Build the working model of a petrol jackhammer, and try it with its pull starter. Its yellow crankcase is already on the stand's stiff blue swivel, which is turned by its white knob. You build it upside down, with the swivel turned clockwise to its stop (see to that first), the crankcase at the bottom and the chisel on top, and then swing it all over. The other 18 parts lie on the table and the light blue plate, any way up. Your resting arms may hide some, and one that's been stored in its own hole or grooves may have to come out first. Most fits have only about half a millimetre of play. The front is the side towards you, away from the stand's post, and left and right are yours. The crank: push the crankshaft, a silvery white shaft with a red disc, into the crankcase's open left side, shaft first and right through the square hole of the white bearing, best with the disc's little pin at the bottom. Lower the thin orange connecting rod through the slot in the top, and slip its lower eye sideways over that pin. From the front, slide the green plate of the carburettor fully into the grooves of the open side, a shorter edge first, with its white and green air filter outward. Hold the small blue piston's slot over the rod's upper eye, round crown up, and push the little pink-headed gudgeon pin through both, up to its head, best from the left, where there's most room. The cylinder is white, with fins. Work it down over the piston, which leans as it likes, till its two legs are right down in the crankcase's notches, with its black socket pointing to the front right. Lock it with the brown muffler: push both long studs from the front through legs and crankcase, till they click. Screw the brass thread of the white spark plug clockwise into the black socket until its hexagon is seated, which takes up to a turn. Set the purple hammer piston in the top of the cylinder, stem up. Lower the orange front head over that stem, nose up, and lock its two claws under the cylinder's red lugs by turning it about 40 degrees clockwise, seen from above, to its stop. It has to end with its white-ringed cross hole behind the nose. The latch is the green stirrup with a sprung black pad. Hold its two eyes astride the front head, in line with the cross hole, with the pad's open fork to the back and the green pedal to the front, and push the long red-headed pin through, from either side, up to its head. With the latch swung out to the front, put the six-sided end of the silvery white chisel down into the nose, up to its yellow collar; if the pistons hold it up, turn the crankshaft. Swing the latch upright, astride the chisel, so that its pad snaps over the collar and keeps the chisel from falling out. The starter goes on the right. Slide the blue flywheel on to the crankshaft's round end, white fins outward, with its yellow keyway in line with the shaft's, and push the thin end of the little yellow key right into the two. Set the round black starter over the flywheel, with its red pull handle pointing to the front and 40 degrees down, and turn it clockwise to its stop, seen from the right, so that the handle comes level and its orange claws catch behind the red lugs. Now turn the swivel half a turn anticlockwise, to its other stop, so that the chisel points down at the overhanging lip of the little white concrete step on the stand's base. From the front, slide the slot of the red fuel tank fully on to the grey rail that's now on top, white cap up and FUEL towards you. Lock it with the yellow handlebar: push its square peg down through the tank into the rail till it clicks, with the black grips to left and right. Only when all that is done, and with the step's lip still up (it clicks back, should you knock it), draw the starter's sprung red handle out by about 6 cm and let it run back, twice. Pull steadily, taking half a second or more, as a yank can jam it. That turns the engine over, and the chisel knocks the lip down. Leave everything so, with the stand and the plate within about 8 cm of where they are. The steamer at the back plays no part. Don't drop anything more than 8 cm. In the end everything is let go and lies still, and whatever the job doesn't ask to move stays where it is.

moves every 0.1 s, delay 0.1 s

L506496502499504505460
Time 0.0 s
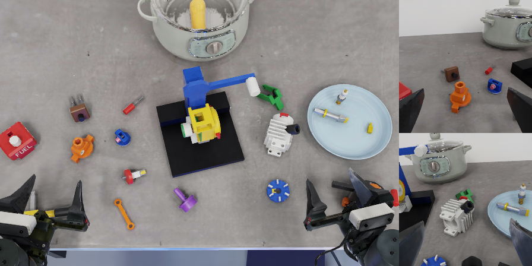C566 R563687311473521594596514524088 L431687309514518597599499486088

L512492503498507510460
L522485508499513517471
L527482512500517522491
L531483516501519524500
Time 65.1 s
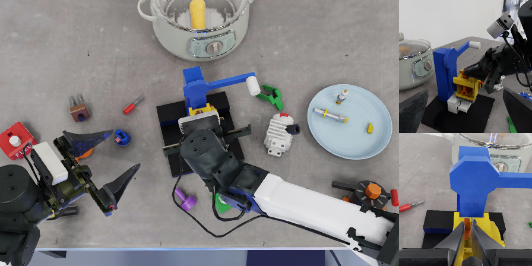C566 R500683342481547586597496523005 L467664316577513562563498422080

R502500500
R502500500501500498495
hold
R502499501
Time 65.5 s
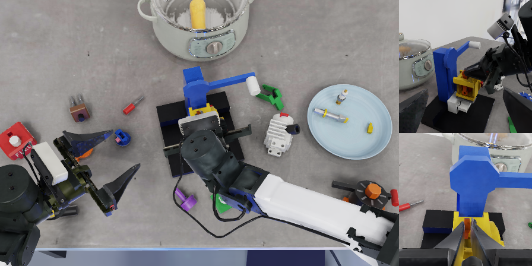C566 R500683342481547586597495524005 L467664316577513562563498422080

R503499501
R503499501
R504500501
R505501501
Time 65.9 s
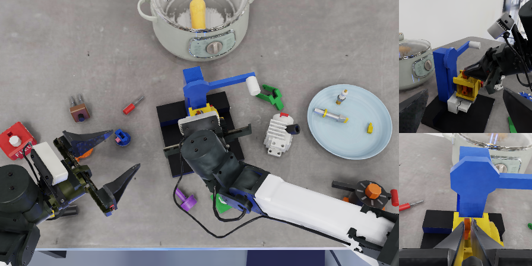C566 R500683342481547586597495524005 L467664316577513562563498422080

R505500501
R504499501
R502500501
hold
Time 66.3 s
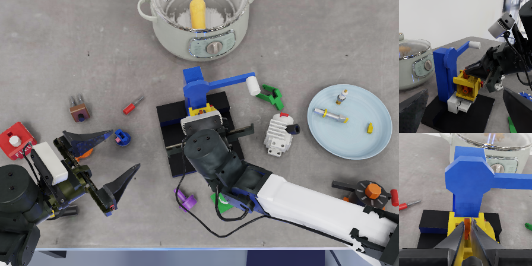C566 R501683342482546587597494523005 L467664316577513562563498422080

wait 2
R501501498504500501495
R502502495509500502495
R501501495509500501495
R501500497504500500495
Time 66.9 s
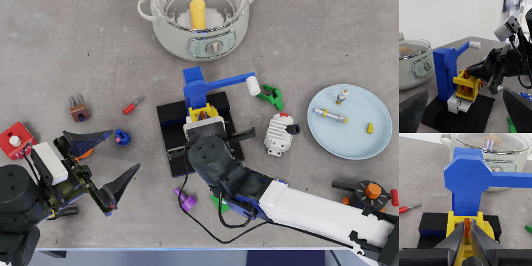C566 R502683341481539590597495523005 L467664316577513562563498422080

hold
R500501499500500499514
R500501499500500499512
R500501499500500500509
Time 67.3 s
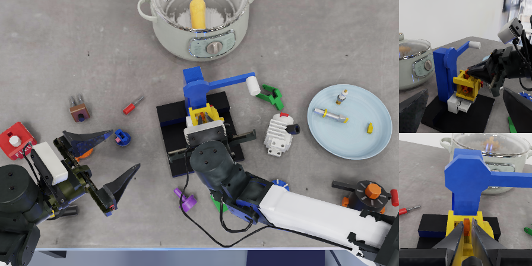C566 R502683341481538590597494523016 L467664316577513562563498422080

hold
hold
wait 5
R502495487
R504491473
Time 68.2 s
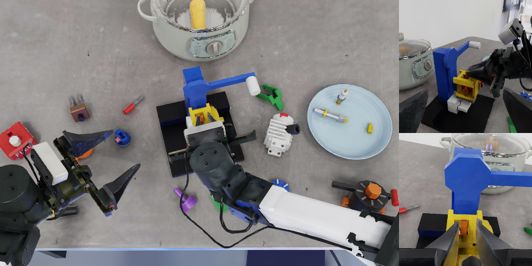C566 R502683340481538590597494523016 L467664316577513562563498422080

R503502467495503501500
R501517468490506501500
R501525471488507501500
R501526473489508502533
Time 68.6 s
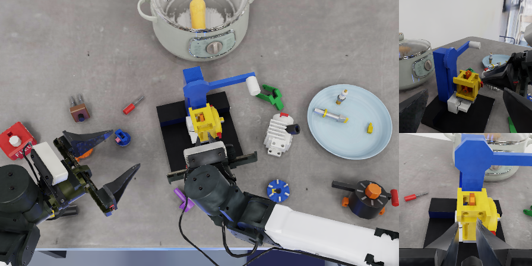C566 R502685327483546587598497521016 L467664316577513562563498422080

R502529475489510502533
R502528477490510501520
R505526476492512501500
R508525474493514501500
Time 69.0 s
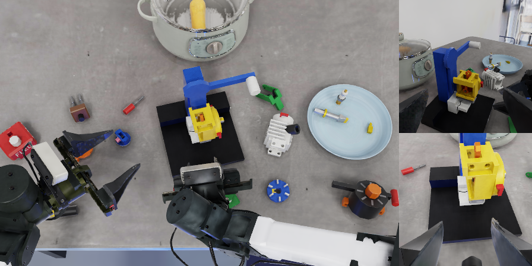C566 R501694319490555583599501512049 L467664316577513562563498422080

R509523474494513500500
R513520473497515499500
R515517471499516498500
R516514473501515498500
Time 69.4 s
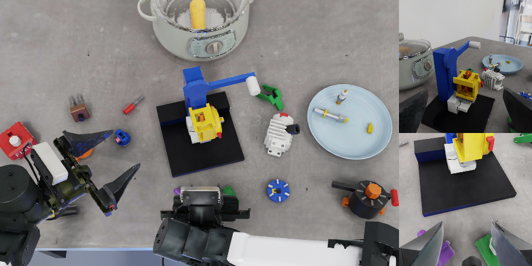C566 R503703308502561580600502496049 L467664316577513562563498422080

R518508478504513498500
R518503482507512498500
R516500485507510498500
R514499488507508498500
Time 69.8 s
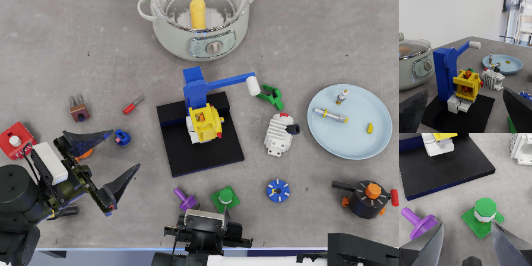C566 R507706299514558581598502482049 L467664316577513562563498422080

R510498495505505498500
R509499502504503498500
R508500507503502498500
R508502508503501497500
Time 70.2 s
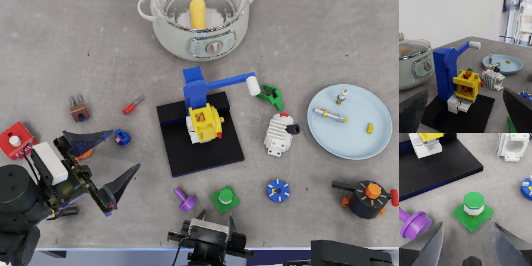C566 R509707297518554582597504476049 L467664316577513562563498422080

R507503508503501497500
R507503507503501497500
R507503508502501497500
R506501506502500497500
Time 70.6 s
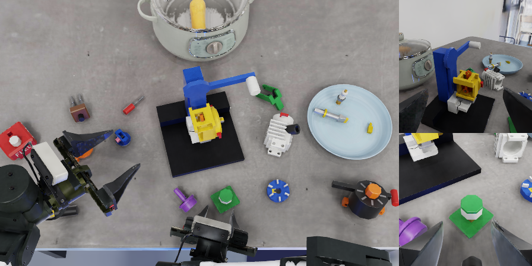C566 R510709299519552583596506474049 L467664316577513562563498422080

R505499504501500497500
R504498502501500496500
R505498502501500496500
R505498502501500496500
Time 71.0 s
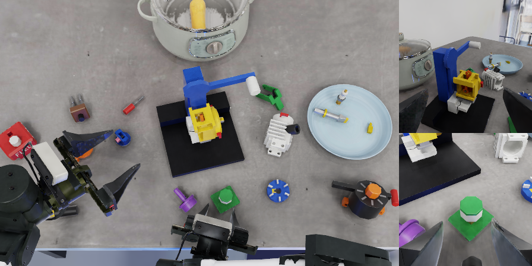C566 R511709300519552583596506474049 L467664316577513562563498422080

R505498502501500497500
R504499501
R503499500
hold
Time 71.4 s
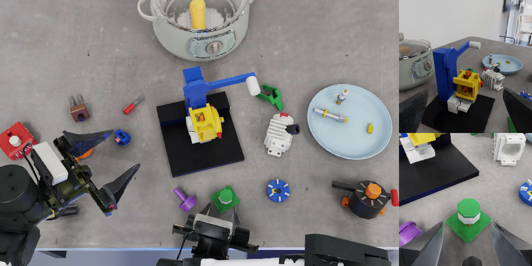C566 R512709300521551584596504474049 L467664316577513562563498422080

hold
hold
hold
R502505507499501499500
R504509513499502498500
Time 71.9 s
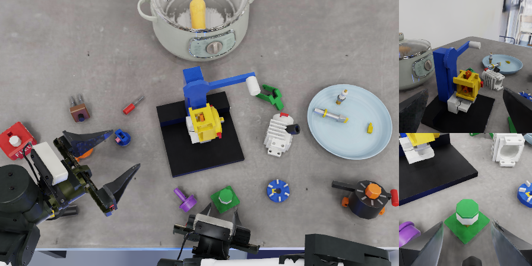C566 R512709301521551584596503474049 L467664316577513562563498422080

R504510515499502498500
R501507508
R500506507
R500506507
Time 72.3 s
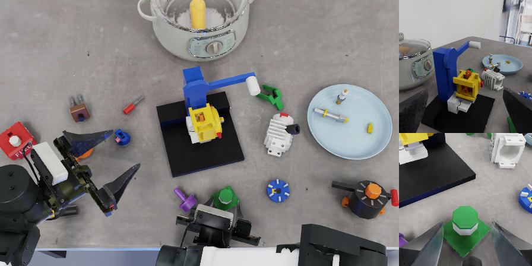C566 R514712305524551583596500472049 L467664316577513562563498422080

R501506508
R500505507
R500504506
R499504506
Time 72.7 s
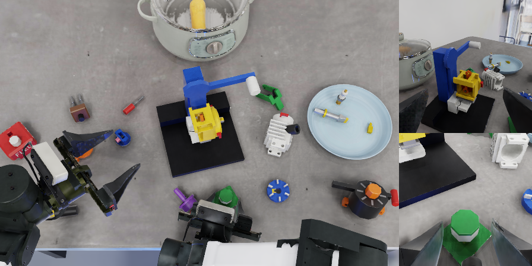C566 R515713307524551583596500472049 L467664316577513562563498422080

R500504506
R500503505
R499502503
R498501501
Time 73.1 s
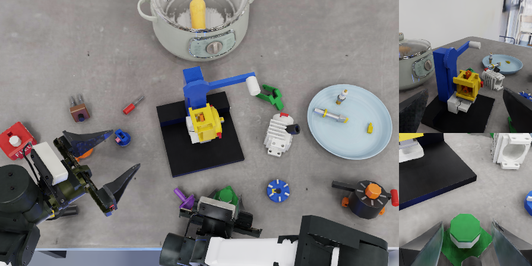C566 R515714309524551583596500472049 L467664316577513562563498422080

R498501501500500500460
R499501500500500500460
R499501500500500500464
R499500500500500500473
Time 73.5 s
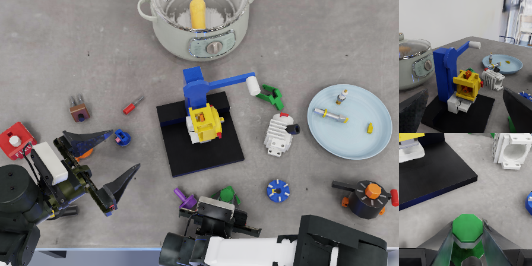C566 R515714309524551583596500472028 L467664316577513562563498422080

R499500500500500500473
R499501500499500500473
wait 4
R499486501499499498490 L496495502499500502500
R498472501498497495490 L493491504498500505500
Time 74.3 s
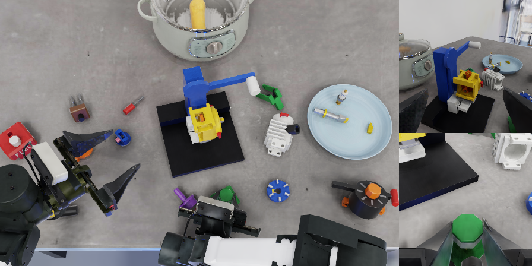C566 R515714309525551582596499472028 L467664316578513562562498422080

R494469505495491484490 L488482504497502508500
R490477507491486474490 L483478502495502509500
R489487507488482468490 L481474495494503509500
R490491507487481467490 L482474488493504508500
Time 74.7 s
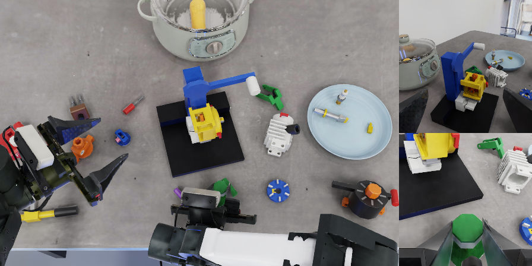C566 R511705311525552581596478484028 L462655318576522561562501422080

R490493507486481468490 L485475483493504506500
R490494508486481468490 L487475480494504504500
R490494508486480468490 L492481482495503502500
R491494508486480468490 L496486484496503501500
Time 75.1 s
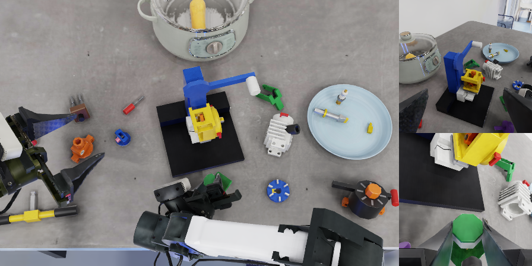C566 R507702314528555578580442512028 L456644313576531557560500420080

R491494509486480469490 L498494491497502500500
R492494509485480469490 L500498495
R492495508485480470490
R492495508485479470490
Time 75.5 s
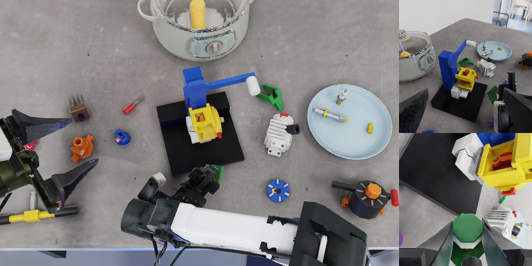C566 R503700318531558575542420544028 L455641310577533555558498419080

R492495509484479470490
R492495510484479470490
R493495512485480473490
R493496513486481475490
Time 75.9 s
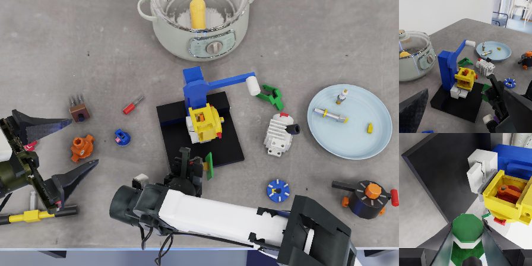C566 R499698322534560572498424564028 L456641310577533554558498419080

R494497516491488485490
R495500518496495493490
R497501512
R497500505
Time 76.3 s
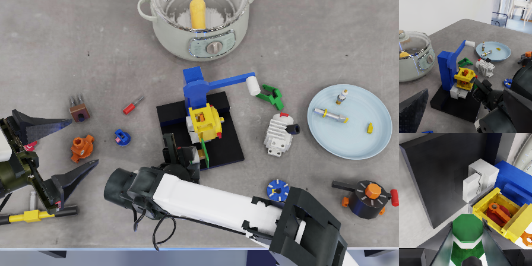C566 R498698328536561571482430569028 L456641310577533554558498419080

R497499501
R498500500
hold
hold
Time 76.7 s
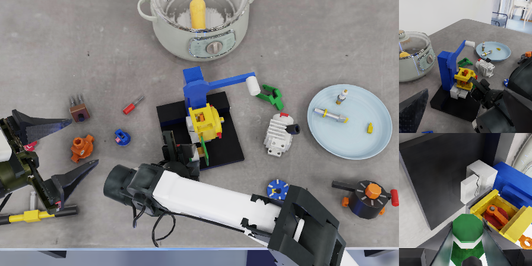C566 R498697328536561571481430569028 L456641310577533554558498419080

hold
R500500502501499501490
R501500505
R501498505
R501497504
R501497502
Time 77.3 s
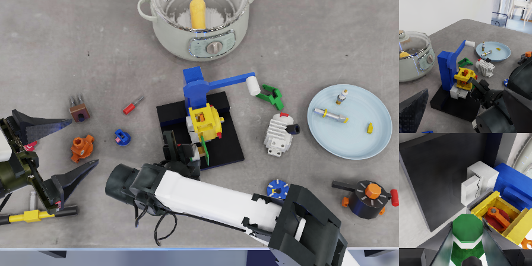C566 R498698328535561571481430569028 L456641310577533554558498419080

R501497502
R501497502
R501498502
hold
hold
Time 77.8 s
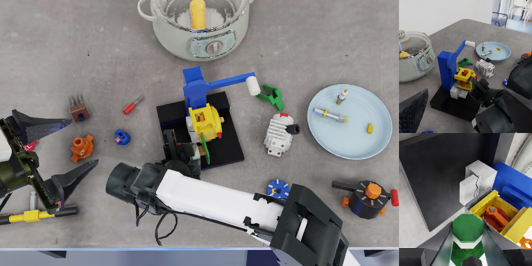C566 R498698329535561571481430569028 L456641310577533554558498419080

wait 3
R499500501501500501490
R498500501
R498499502
R499500503
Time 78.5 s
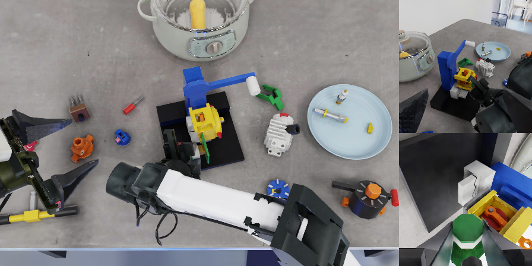C566 R498697329534560572482429568028 L456641310577533554558498419080

R499500504
R498500505
R497500506
R497501507
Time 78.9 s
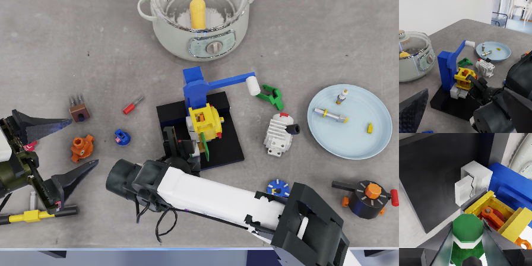C566 R498697330534561572482429568028 L456641310577533554558498419080

R497501509
R497500510
R497500510
R496500511
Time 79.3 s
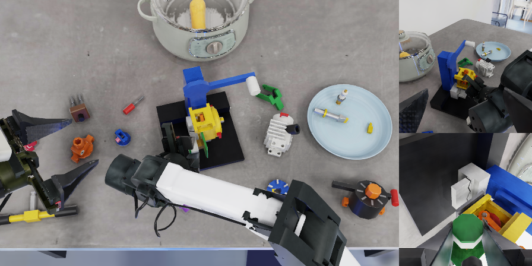C566 R497697333535561572480430569028 L456641310577533554558498419080

R496500512
R497500511
R497500508
R497500509
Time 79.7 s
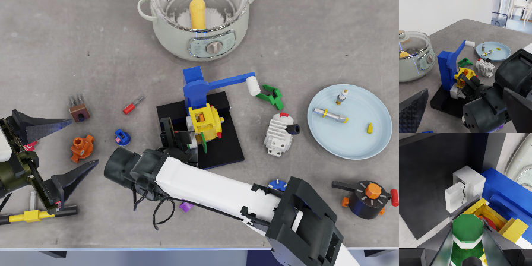C566 R497697335535561571480430569028 L456641310577533554558498419080

R497500511
R496500512
R496500512
R497500511
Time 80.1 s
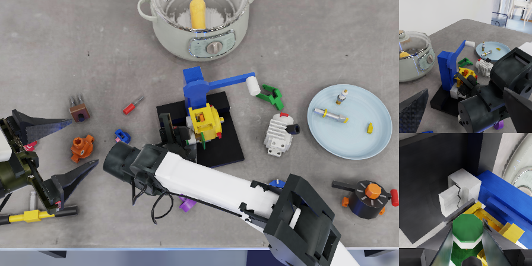C566 R496697338535561571481430569028 L456641310577533554558498419080

R497500511
R497500511
R497500511
R498500508
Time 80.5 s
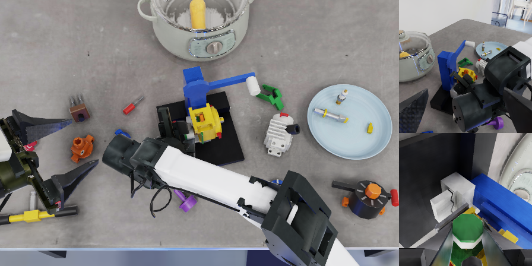C566 R495697341534561571481430569028 L456641310577533554558498419080

R498500505
R499500504
R499500503
R499500503
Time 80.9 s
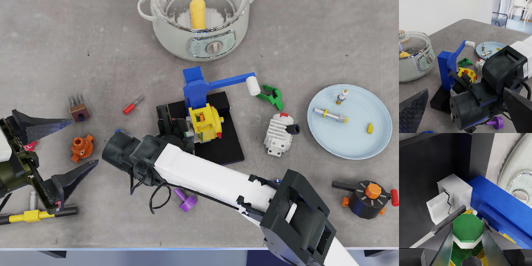C566 R495697342534561571481430569028 L456641310577533554558498419080

R499500503
R499500502
R499500502
R499500502
R500500500500500500490
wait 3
R500500500500500500514
R500500500500500500512
R500500500500500500510
R500502497
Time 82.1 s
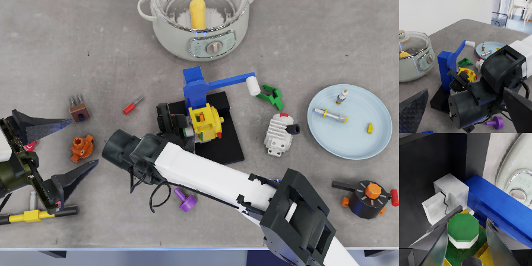C566 R495697343535560572482429568038 L456641310577533554558498419080

R499502497
R499502497
R499502497
R499502498
hold
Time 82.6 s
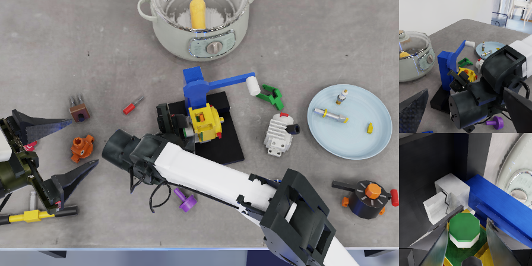C566 R495697342535560572481430568039 L456641310577533554558498419080

hold
hold
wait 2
L499504506492497498478
L498508512484494496478
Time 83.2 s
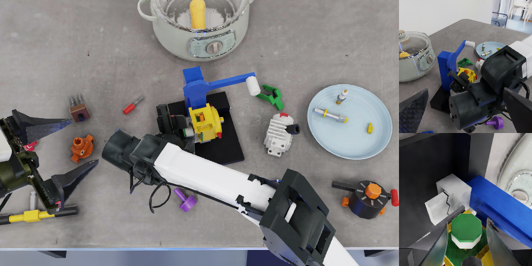C566 R495697342535561572481430569039 L455641310577533554558496419071

L496516519473488495487
L496520523467485494500
R495490489 L496523524464482494500
R489480477500501501500 L497525524463480495500
